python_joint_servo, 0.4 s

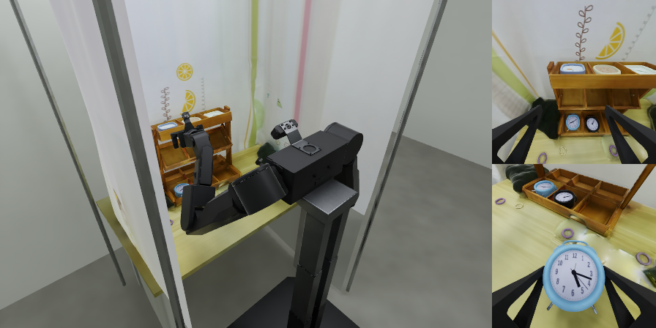R joints -2 25 14 -100 -25 11 45, 539 -188 102, 68 36 -64, 47 -88 0, 87. L joints 43 -10 -29 103 10 26 -67, 693 111 418, 95 -11 -30, -11 -99 1, 99. Torso joints 40. Base. Camera -352 649 1045, 63 -54 -56, -65 -76 0
right.servo_j([-0.039, 0.430, 0.247, -1.738, -0.442, 0.193, 0.777])
right.gripper.move(0.087)
left.servo_j([0.749, -0.177, -0.503, 1.795, 0.183, 0.459, -1.164])
left.gripper.move(0.099)
torso.move(0.040)
base.move(0.000, 0.000, 0.000)

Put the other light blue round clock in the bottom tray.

right.servo_j([-0.176, 0.222, 0.257, -1.592, -0.251, -0.035, 0.742])
right.gripper.move(0.070)
left.gripper.move(0.100)
